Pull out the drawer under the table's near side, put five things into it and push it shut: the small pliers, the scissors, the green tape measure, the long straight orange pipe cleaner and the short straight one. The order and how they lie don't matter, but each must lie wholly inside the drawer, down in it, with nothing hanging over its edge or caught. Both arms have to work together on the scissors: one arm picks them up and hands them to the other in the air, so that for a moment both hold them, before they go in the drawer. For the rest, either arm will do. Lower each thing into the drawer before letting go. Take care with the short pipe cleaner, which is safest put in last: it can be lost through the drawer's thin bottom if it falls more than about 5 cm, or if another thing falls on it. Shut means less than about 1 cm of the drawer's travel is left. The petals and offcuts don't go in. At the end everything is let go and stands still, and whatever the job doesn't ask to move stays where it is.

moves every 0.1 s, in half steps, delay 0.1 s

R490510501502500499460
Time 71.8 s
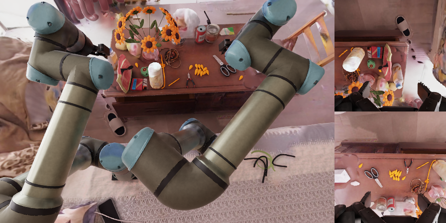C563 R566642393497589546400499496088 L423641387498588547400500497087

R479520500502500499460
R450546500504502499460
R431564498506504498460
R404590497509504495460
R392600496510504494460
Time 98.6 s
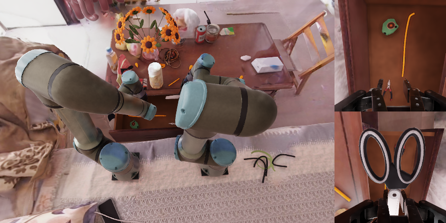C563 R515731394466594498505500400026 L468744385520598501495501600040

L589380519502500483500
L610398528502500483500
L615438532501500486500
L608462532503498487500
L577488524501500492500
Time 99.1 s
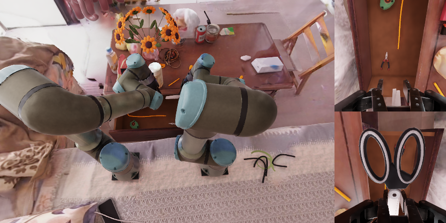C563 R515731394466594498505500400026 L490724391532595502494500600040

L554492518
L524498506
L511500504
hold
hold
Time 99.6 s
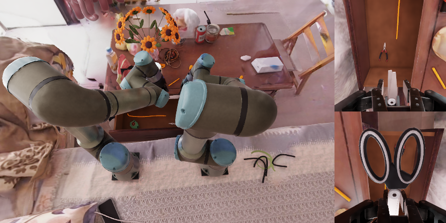C563 R515731394466594498505500400026 L497723393534594502494500600040

hold
L508510501
L514520501
L523536499
L522546498
L519546497
L513538497
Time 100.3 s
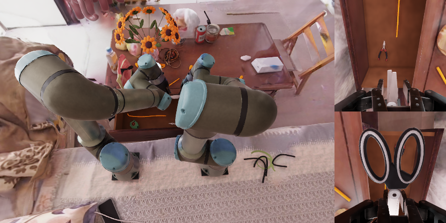C563 R515731394466594498505500400026 L501730393534594502494500600040

L506520498
L503510497
hold
hold
L499502498500500500460
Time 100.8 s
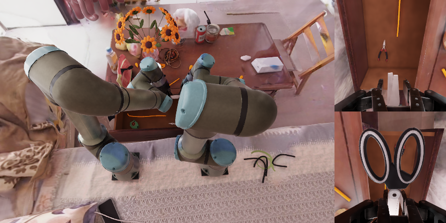C563 R515731394466594498505500400026 L502733393534594502494500600040

L499502498500500500460
L499502498500500500462
L500500500500500500478
L500500500500500500478
L500500500500500500478
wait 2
R500500500500500500525
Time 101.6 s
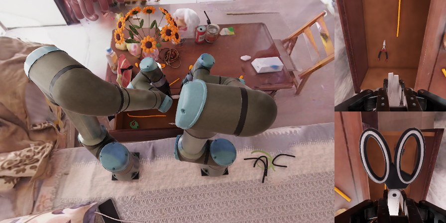C563 R515731394466594498505500400026 L502733393534594502494500600022

R500500500500500500525 L500502500
R506488501500500500525 L497516500
R511474501500500500516 L497528500
R516454513502498499500 L474542493
R515444524502494499500 L454546489
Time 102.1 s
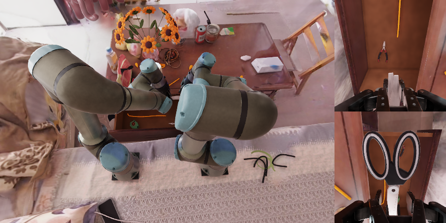C563 R516728394466594498505499400051 L501737393534594502494500600022

R503462547503480495500 L410548479
R490488563505470491500 L384546474
R478514570505462488500 L362552469
R477518572505464488500 L362558469
R477520572504466489500 L373582473
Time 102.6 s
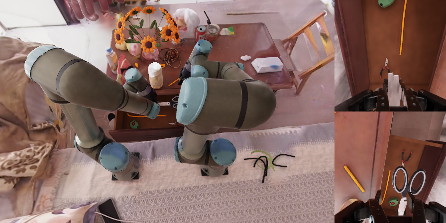C563 R514724407473596494526501404051 L475749387534594502494500600022

R476520575504468489500 L385600478499502498490
R479524572502468490500 L414626488500504497490
R478528570504466489500 L432640494
R481532568505466491500 L456652495495504497490
R481536568505464491500 L466654497490502498490
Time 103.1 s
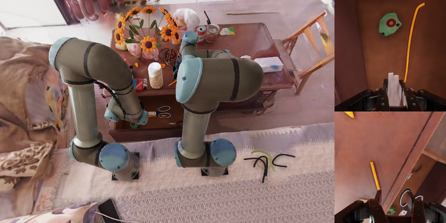C563 R509730423483598491551501414051 L456777384535594501496500600022

R488532557504470492500 L482644497485502497490
R490528545504476492500 L493636495483500498490
R497516521502488496500 L500602497486500499490
R498508510 L500580497490500498490
L500548500
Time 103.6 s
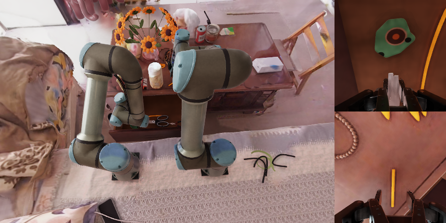C563 R507735431489599491564500423051 L454803383536593491497511599022

L500540500
L501520502
L501510502
hold
hold
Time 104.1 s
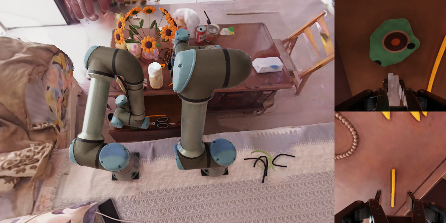C563 R507735431489599491564500423051 L454810383537592490497512599022

hold
R500512500500500500492
R498524501500500500492
R499534498500500500493
R497534497
R495532494
R495530494
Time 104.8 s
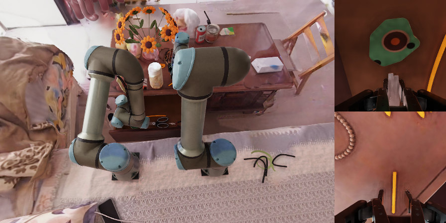C563 R507740431489599491564500423043 L454810383537592490497512599022

R496518495
R499508498
hold
hold
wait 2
R500502497500500500460
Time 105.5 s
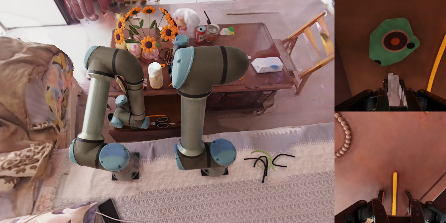C563 R506743431489599491564500423043 L454810383537592490497512599022

R502502499500500500460
R500502500500500500460
R500500500500500500477
R500500500500500500493
hold
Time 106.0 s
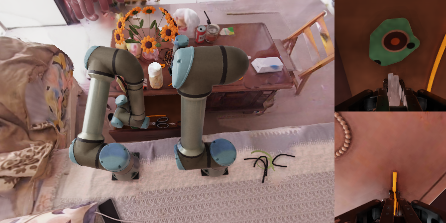C563 R506744431489599491564500423005 L454810383537592490497512599022

hold
hold
R500486500 L500500500500500500520
R503474500 L497500500500500500520
R506458485500508500496 L498486501501500502520
R508454470500516500496 L498474501504500502512
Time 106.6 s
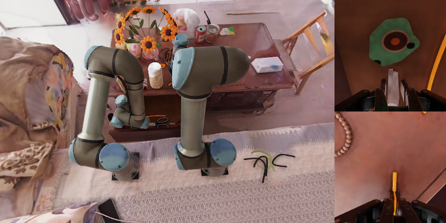C563 R507741430489599491564500423005 L454810383537592490497512599036

R509466427500532497496 L500436503508500501500
R509482399500542497496 L500410503511500501500
R510494369502556496496 L497374505516500500500
R511496360503560497496 L495360504517500502500
R512518365502566496496 L484348503514500501500
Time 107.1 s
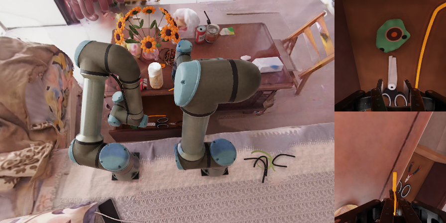C563 R509736410489599495538499407005 L453792384536593497497504600042

R511540376502566496496 L477346501507498502500
R507580408500544497496 L466348500
R505606431500518500496 L462350498
R501634467 L449356495501498502500
R503646485 L441356498
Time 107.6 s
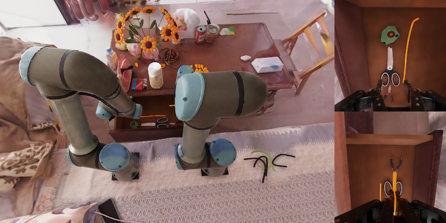C563 R510751387489599499504500400005 L447758383535593501496500600042

R501652504 L425364498501496502500
R499654508 L414370497
R499648527504500499496 L402382496500496500500
R498646541508500501496 L392388496
R498628551510500499496 L398408497498496501500
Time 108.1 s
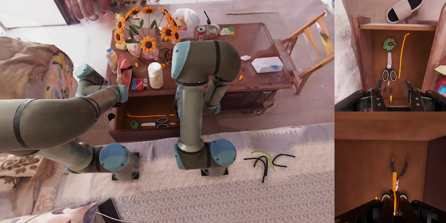C563 R510787391489599502504502400005 L426726382535594502493500600042

R497614552508500501496 L408420496
R498584541506500501496 L438448497
R499566530 L457462499
R500544516 L483486498
R500536513 L492492499
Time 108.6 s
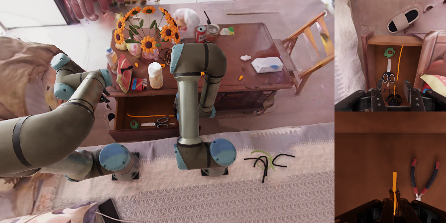C563 R510806399489599506504506400005 L413714382534594502492501600042

R501520504
R501510502
hold
hold
hold
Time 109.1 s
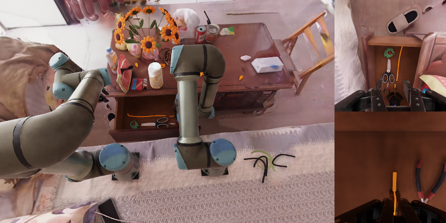C563 R510809400489599506504506400005 L412714382534594502492500600042

hold
R500500500502500499520
R501500502502500499520
R500486497502500499520
R501472494500500500507
R500434482
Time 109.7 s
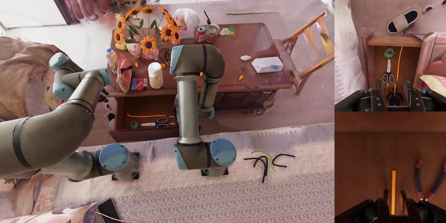C563 R510807399489599506504507400025 L412714382534594502492500600042

R500408472497500500500
R499380449492500499500
R496372436487500500500
R485372435489526499500
R474380447492552496500
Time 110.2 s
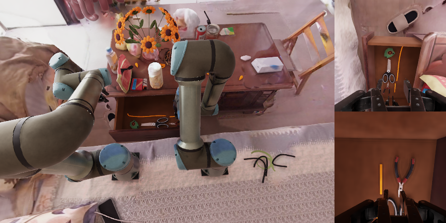C563 R510783388489599500502500400025 L412714382534594502492500600042

R461390457494574492500
R455392459495578494500
R446410454495580494500
R444426448495582494500
R435456435494580492500
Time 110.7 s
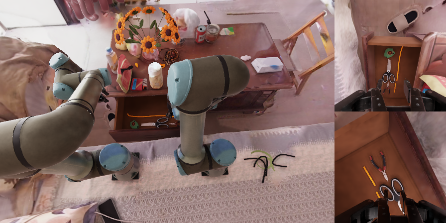C563 R500762378494600499449496414025 L412714382534594502492500600042

R431470427495582491500
R425492414496580493500
R424502410496582493500
R426512408495578494500
R430514413495574494500
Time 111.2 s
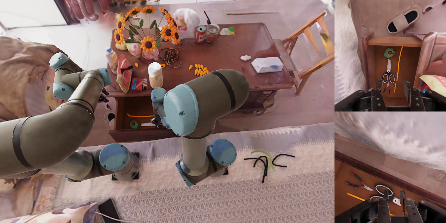C563 R484758360499600497407498463025 L412714382534594502492500600042

R449510436496554495500
R463508456497536497500
R485502482499516498500
R491500492500506500500
hold
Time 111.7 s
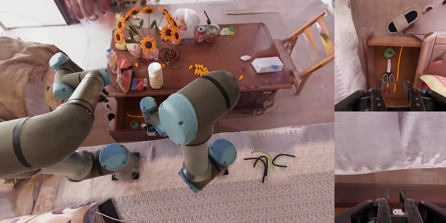C563 R475760348501600494400500496025 L412714382534594502492500600042

hold
hold
R497512503500500500476
R496524501500500500476
R492554499500500500478
R487572497500500500494
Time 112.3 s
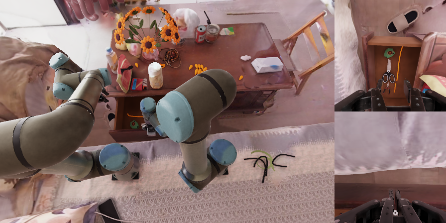C563 R474764348500600495400500495000 L412714382534594502492500600042

R488572505
R490554513503500500500
R493528535508500501500
R497516549513500500500
R496510576516500500500
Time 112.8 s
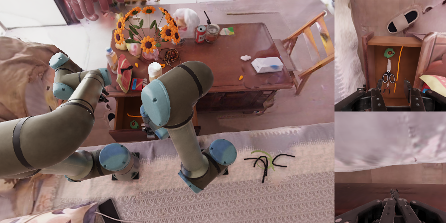C563 R472775351500600497400500495000 L412714382534594502492500600042

R496510595518500500500
R495512606520500502500
R495512606520500502500
R495514606520500502500
R496516608521500500500
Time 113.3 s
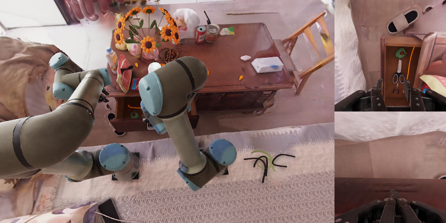C563 R471778372499599512400500495000 L412714382534594502492500600042

R498516606530500501500
R498518606537500500500
R496520605543502501500
R495524606544502502500
R496522589538500502500
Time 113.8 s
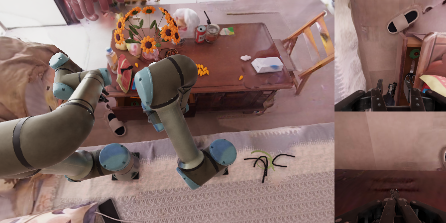C563 R470781397498593537400500496000 L412714382534594502492500600042

R498518575533500501500
R500510550517500499500
R500506537508500501500
R499500524
R498500523
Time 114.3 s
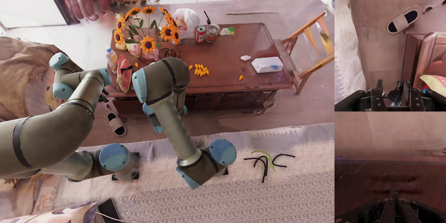C563 R470784410498585553400500496000 L412714382534594502492500600042

R499500514
R501500507
hold
hold
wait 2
R502492490499500498540
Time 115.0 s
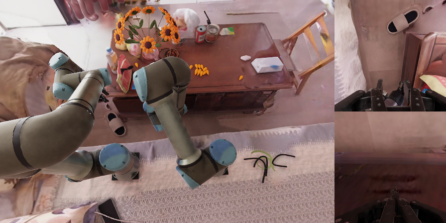C563 R470784413497585553400500495000 L412714382534594502492500600042

R505484481497500500540
R507456452494500499540
R509436433493500501540
R510422419492500499540
R511424420493500501540
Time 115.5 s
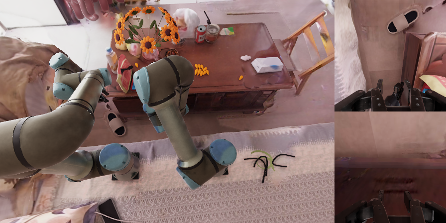C563 R472775402498587549400500496055 L412714382534594502492500600042

R508442441494500499533
R505460459497500500520
R502484483497500500508
R501492492
hold
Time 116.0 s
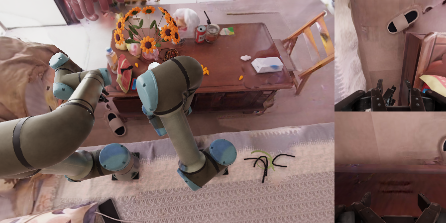C563 R473766393498589546400500496088 L412714382534594502492500600042

hold
hold
hold
hold
hold
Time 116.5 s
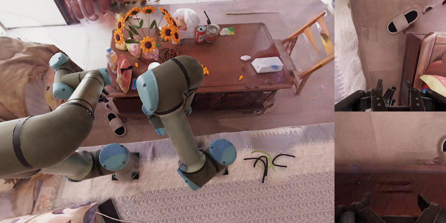C563 R473766393498589546400500496088 L412714382534594502492500600042

hold
hold
hold
hold
hold
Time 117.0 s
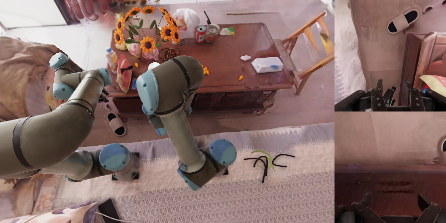C563 R473766393498589546400500496088 L412714382534594502492500600042

hold
hold
hold
hold
hold
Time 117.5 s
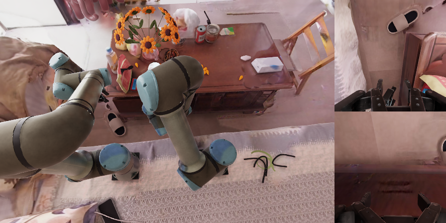C563 R473766393498589546400500496088 L412714382534594502492500600042

done
